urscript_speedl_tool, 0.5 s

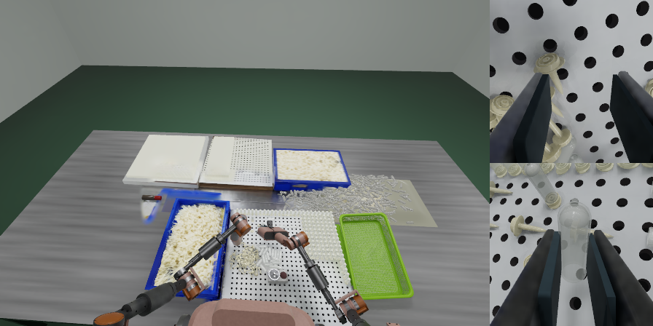R 101 1200 670, -35 65 67, 93 32 18, 12. L -24 1209 613, 9 98 16, 35 -18 92, 30. Camera 1268, 0 71 71, 100 1 0

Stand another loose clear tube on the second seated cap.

speedl(in_tool([0.000, -0.091, 0.043, 0.36, 0.58, -0.83]), a=5) # right
rq_move(233) # right
speedl(in_tool([0.020, -0.030, 0.019, 0.23, -0.38, -0.60]), a=5) # left
rq_move(156) # left
